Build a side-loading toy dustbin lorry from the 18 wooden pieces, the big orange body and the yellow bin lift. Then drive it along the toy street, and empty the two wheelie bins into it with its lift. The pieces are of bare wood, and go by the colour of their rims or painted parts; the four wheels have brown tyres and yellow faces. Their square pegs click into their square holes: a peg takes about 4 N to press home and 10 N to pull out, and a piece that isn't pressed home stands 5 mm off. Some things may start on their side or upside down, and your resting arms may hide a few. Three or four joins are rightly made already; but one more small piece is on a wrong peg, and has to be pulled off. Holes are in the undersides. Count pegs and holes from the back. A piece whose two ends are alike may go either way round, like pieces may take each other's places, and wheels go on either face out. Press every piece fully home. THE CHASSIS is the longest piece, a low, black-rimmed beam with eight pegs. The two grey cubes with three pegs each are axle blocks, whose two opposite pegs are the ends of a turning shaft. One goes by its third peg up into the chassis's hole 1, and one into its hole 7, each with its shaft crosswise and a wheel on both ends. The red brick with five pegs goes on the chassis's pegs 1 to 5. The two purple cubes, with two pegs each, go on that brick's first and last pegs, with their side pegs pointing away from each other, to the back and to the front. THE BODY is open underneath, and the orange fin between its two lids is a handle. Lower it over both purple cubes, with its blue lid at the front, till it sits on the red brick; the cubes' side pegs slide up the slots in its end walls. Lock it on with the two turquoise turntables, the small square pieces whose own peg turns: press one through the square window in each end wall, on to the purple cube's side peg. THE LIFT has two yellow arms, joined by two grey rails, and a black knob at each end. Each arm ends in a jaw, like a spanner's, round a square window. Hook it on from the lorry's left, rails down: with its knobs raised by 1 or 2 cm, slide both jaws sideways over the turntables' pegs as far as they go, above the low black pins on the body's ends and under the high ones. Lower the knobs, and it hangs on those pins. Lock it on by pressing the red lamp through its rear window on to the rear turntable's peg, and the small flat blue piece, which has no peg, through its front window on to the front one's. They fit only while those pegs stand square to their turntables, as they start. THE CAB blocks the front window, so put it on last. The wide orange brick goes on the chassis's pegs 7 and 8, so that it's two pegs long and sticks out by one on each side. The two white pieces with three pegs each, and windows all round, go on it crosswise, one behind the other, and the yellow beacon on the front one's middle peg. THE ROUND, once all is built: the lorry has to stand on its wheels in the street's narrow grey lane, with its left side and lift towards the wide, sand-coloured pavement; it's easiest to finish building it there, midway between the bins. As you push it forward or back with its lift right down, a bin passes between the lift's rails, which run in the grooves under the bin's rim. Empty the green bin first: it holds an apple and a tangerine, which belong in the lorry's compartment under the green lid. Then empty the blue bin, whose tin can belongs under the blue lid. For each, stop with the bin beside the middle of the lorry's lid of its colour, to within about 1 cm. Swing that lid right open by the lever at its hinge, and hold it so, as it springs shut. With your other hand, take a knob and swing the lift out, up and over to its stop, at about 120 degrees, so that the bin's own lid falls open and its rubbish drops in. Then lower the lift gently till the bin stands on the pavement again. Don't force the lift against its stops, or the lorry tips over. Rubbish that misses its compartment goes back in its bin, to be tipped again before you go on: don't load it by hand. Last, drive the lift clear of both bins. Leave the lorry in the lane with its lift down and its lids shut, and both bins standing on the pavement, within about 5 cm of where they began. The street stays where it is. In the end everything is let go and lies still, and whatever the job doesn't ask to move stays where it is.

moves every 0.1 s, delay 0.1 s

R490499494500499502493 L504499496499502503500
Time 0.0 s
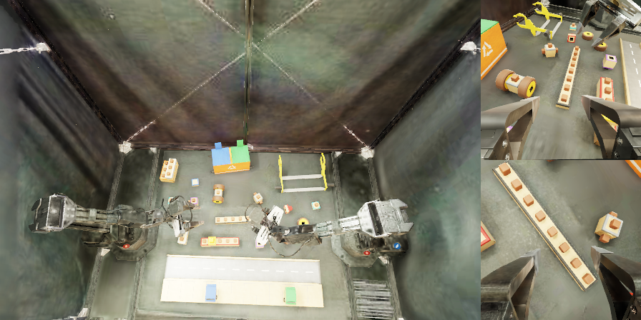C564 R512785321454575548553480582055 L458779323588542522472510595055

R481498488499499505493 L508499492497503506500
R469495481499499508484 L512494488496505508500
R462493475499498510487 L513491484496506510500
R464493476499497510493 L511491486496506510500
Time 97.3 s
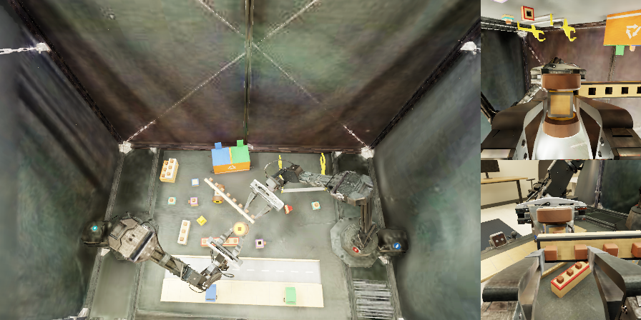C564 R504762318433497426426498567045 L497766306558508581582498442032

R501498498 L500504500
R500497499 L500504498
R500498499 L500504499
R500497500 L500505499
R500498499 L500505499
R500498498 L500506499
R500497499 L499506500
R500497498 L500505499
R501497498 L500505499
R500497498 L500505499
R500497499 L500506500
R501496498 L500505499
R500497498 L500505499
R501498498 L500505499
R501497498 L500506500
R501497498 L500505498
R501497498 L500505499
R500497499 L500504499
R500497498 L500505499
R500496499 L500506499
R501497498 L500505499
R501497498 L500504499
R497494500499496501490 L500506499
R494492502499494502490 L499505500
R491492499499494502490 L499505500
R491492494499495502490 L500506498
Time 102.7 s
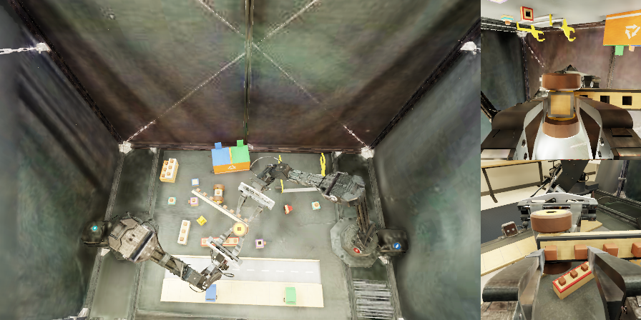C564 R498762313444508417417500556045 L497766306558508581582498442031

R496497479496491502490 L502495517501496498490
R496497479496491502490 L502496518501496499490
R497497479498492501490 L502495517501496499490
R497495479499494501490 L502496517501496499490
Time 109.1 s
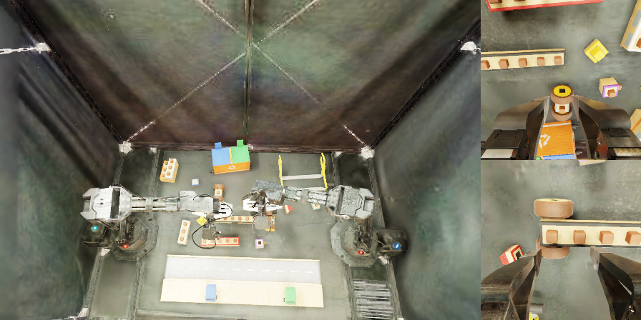C564 R523788324518596480402519500054 L471780329501598520600500496029

R496486504501501503500 L500508498
R497488504501502503500 L501507498
R496489504502502503500 L501507498
R496490503 L501507498
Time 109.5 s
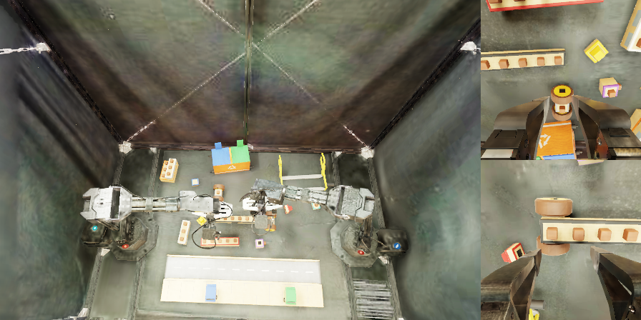C564 R523787325518596480402518500054 L471780329501598520600500496029

R496490504501501503500 L501508498
R496490502501501503500 L501507498
R497490503501501503500 L501508498
R497489503501501503500 L501508498
R497490503501501502500 L501507498
R497491502 L500507498
R497491503 L501507498
R497491503 L500507498
R497492503 L500507499
R497492503 L501507498
R497492503501501503500 L501507498
R498492502 L500507498
R498493502 L501507497
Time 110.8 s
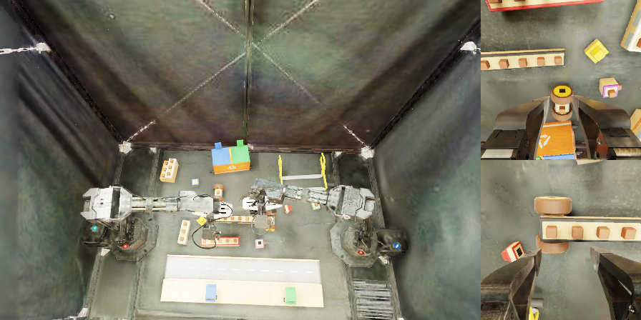C564 R522786325517597480402518500054 L471780329501598520600500496029

R499494502 L501507498
R499494502 L501507498
R499495501 L500508497
R500495502 L500506499
R499494502 L501507498
R499494502 L500506499
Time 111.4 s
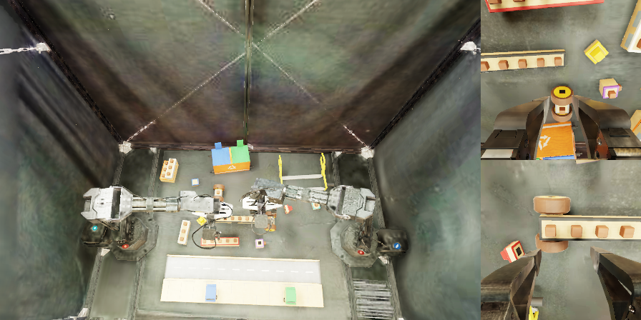C564 R522786325517597480402517500054 L471781329501598520600500496029

R499495501 L501505498
R499494502 L501504499
R498494502 L500504499
R499494502 L500504498
R499494501 L503505509
R500495501 L504507521
R499494502 L503509533
R499495502 L505509539
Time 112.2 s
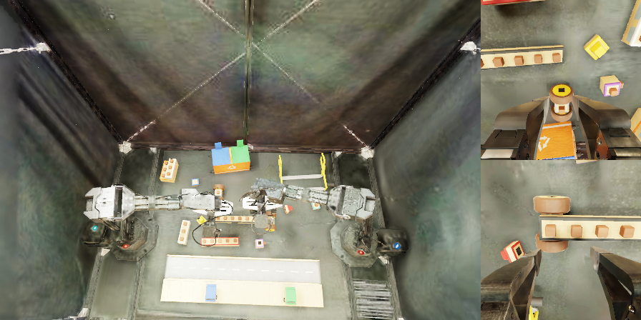C564 R522786325517597480402517500054 L470783334499598520600502495029

R499494502 L505509541
R499494502 L505511541
R499495501 L503516531
R499496502 L501521523500499500500
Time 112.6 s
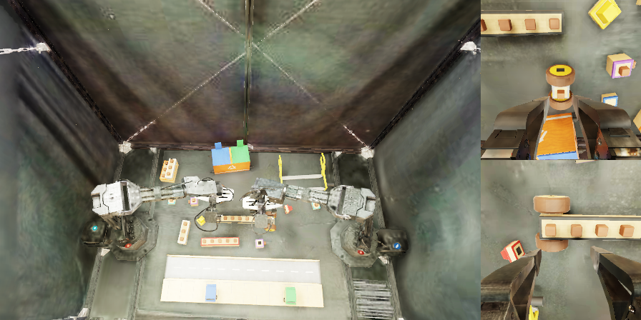C564 R522785325517597480401517501054 L471787348499598519600501496029

R499495501 L502521512
R499496501 L501520506
R499495501 L500520505
R499496500 L500519503
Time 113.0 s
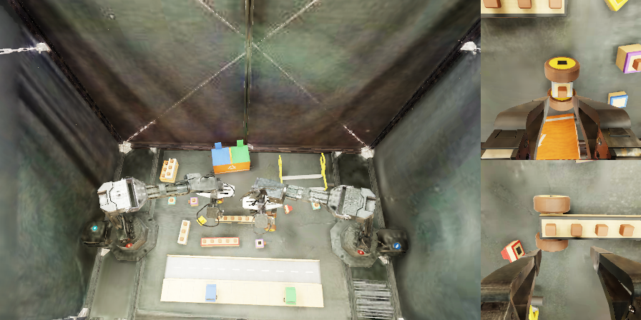C564 R522785325516597480401517501054 L472793351500598520600501496029

R498495500 L498515502
R499496501 L499509501
R499497500 L499505500499499500472
R499497501 L499505500499500501472
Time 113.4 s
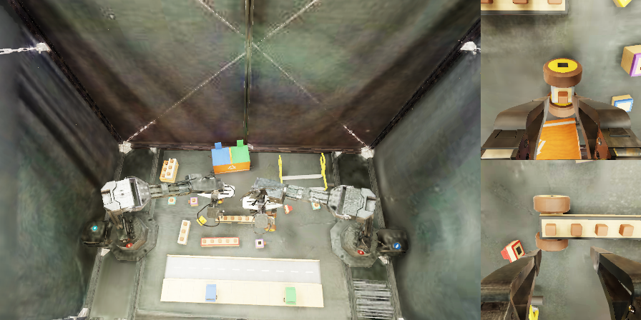C564 R522785325516597480401517501054 L472795352500598520600501495015

R498496501 L499504500499499500485
R499496500 L499505500499499500488
R499496501 L499504500499499500488
R499497501 L498504500499499501488
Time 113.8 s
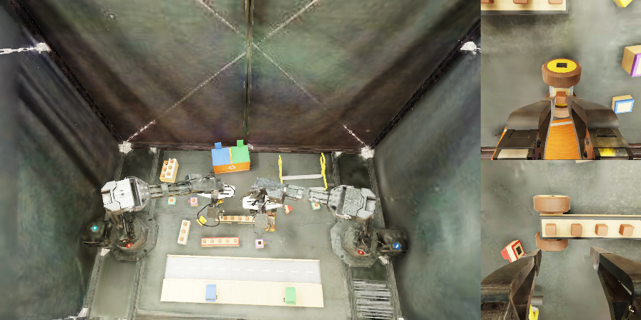C564 R522785325516597480401517501054 L472795352500598520600501495013

R499496501 L498505499
R499496501 L498504500
R499496501 L499504501
R498497500 L499504500
R500498500 L498504500
R499498501 L499504500
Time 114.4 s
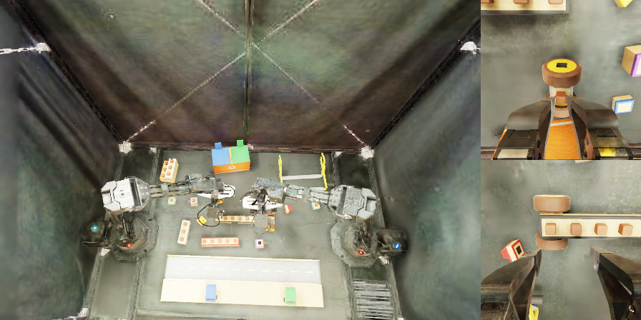C564 R522785325516597480401516501054 L472795352500598520600501495013

R499498500 L501490499500500500490
R499498501 L503476498501501499490
L508471491506503496490
L511472485511504494490
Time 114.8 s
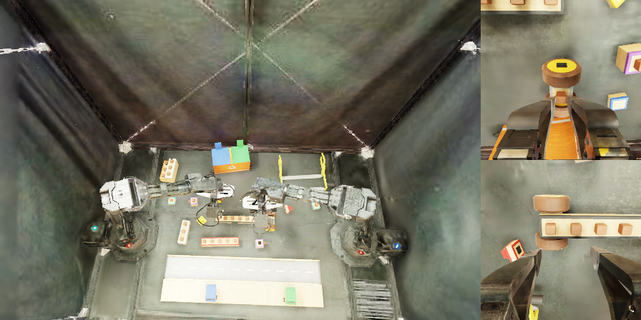C564 R522785325516597480401516501054 L471791352500597522600501495013

R499497499497502501500 L514478475515507493490
R497495498494503503500 L515483472517508493490
R495494497488506505500 L515486471518509493490
R494491496484507507500 L515485472519509492490
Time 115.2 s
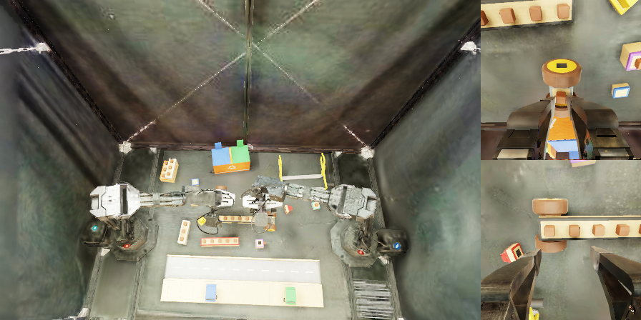C564 R521784324512596473401514503054 L475785344509591541599496488013

R494491496482508507500 L514485473519509492490
R495493495481509507500 L514485474520509492490
R493492493481509508500 L513487474520509493490
R494493492481509507500 L513488473520508494490
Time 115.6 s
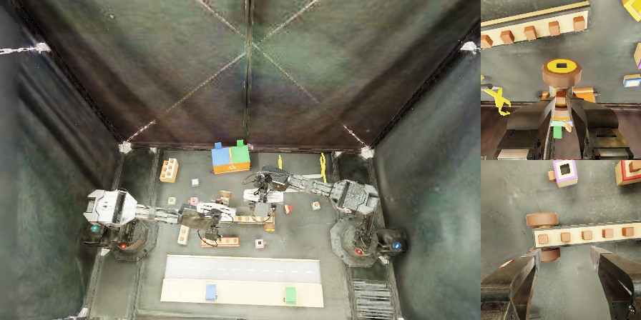C564 R518780324499588453401505512054 L480780336522577560597490478013

R494493492480509507500 L513488473519508494490
R494492492480509507500 L513490473520508495490
R494494493480509507500 L512490474520508495490
R494495493480508507500 L512489473520508495490
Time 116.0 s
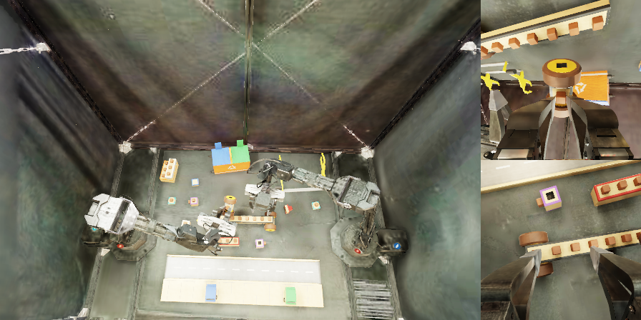C564 R516776322483575436403498523054 L484775327533559574594488467013

R494496493479509506500 L513488472520508494490
R494496493479509506500 L514488472520508493490
R494495494479509506500 L515486471520508492490
R494495494479509506500 L515485470520508492490
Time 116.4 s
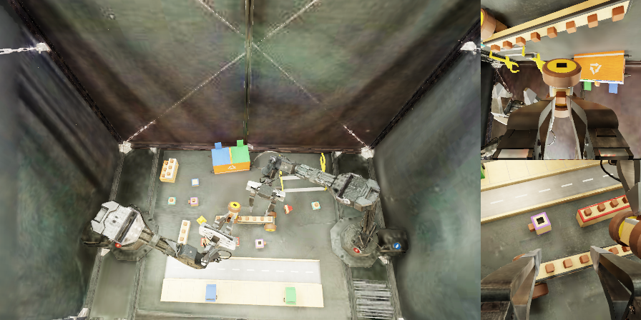C564 R513772321469556423406494534054 L488771318544537582589490456013

R494496494479509506500 L515486470520508492490
R495495495479509506500 L515485468520508492490
R494494496479510506500 L514485469519507492490
R494495495480509506500 L514484470518507492490
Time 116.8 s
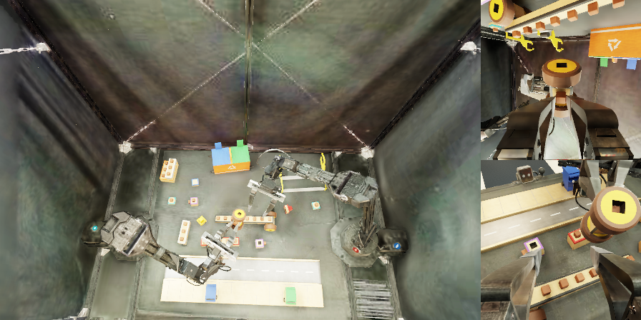C564 R510768319456534417411494545054 L493766309554513583584495447013

R497499496486506504500 L509489480512505494490
R497499496485506504500 L507492484509504495490
R496497496482507505500 L506492485508503496490
R494497495481507505500 L505493488505503496490
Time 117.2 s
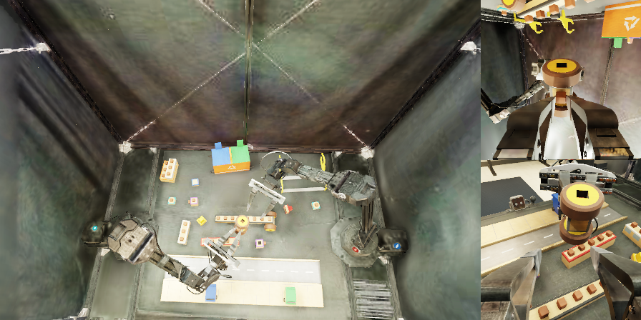C564 R508765318447516417415495553054 L495763304558499582582498442013

R493496494482507505500 L504496490503502497490
R496500494487505502500 L502497495
R497503491492502500500 L502499496
R497506489495500499500 L502498495
